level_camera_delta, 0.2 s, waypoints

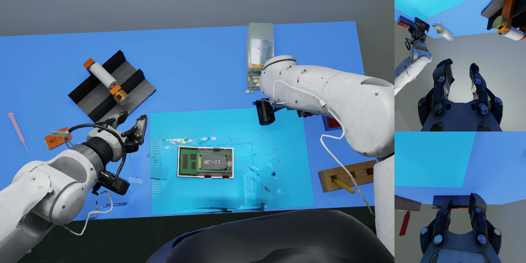R 311 977 336, 48 87 9, -17 -1 99, 39. L -135 760 221, 43 60 67, -89 15 44, 37. Camera 1005, 0 97 25, 100 0 0

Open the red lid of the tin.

R506478502502500508501 L500500500500500500498
